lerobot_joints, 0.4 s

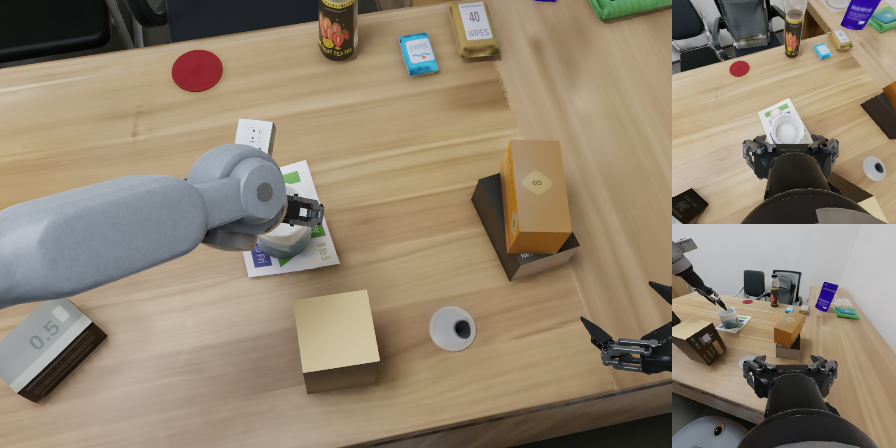R joints -120 72 72 134 19 -33 -37, 306 -356 174, 79 18 -59, 25 -97 4, 102. L joints 148 60 -86 -96 -142 23 -42, 541 49 127, 36 -13 -92, -34 -94 0, 102. Camera 113 49 1013, 40 -8 -91, -20 -98 0
{"right_j1.pos": -119.8, "right_j2.pos": 71.9, "right_j3.pos": 71.8, "right_j4.pos": 134.1, "right_j5.pos": 18.9, "right_j6.pos": -32.7, "right_j7.pos": -36.7, "right_grip.pos": 100, "left_j1.pos": 148.2, "left_j2.pos": 60.4, "left_j3.pos": -86.2, "left_j4.pos": -95.9, "left_j5.pos": -142.1, "left_j6.pos": 23.4, "left_j7.pos": -42.0, "left_grip.pos": 100}

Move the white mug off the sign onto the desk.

{"right_j1.pos": -119.8, "right_j2.pos": 71.9, "right_j3.pos": 71.8, "right_j4.pos": 134.1, "right_j5.pos": 18.9, "right_j6.pos": -32.7, "right_j7.pos": -36.7, "right_grip.pos": 100, "left_j1.pos": 151.9, "left_j2.pos": 62.2, "left_j3.pos": -85.1, "left_j4.pos": -91.9, "left_j5.pos": -139.1, "left_j6.pos": 22.1, "left_j7.pos": -39.2, "left_grip.pos": 100}
